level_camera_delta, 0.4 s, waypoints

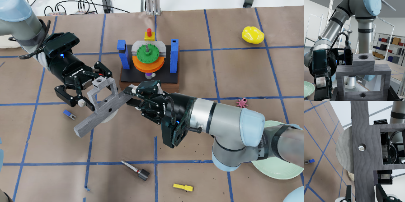R -85 532 263, -91 19 37, -5 -93 36, 38. L -140 486 236, 75 -2 -66, -64 -26 -73, 70. Camera 802, -5 91 42, 100 5 0

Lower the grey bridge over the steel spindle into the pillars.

R538489490499500497501 L500500500500500500488
